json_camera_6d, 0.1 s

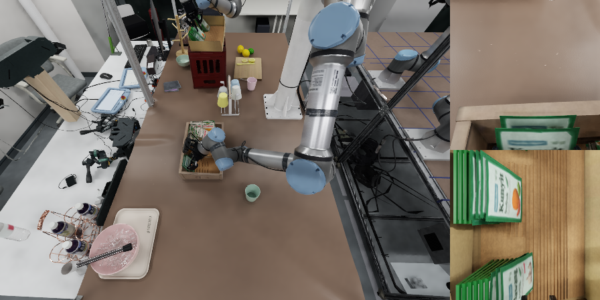R -174 -813 1293, 35 54 76, 93 -18 -31, 24. L -204 72 1104, -55 47 69, 3 -82 58, 75. Camera 1013, -1 -57 -82
{"right": {"position": [-0.174, -0.813, 1.293], "rotation": [0.032, -0.822, 0.569, 0.934, -0.178, -0.309], "gripper": 0.024}, "left": {"position": [-0.204, 0.072, 1.104], "rotation": [-0.835, -0.340, -0.432, 0.035, -0.817, 0.575], "gripper": 0.075}}

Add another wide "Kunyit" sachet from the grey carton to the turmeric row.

{"right": {"position": [-0.176, -0.819, 1.286], "rotation": [0.033, -0.822, 0.568, 0.935, -0.175, -0.308], "gripper": 0.024}, "left": {"position": [-0.201, 0.059, 1.083], "rotation": [-0.836, -0.339, -0.432, 0.033, -0.817, 0.576], "gripper": 0.048}}
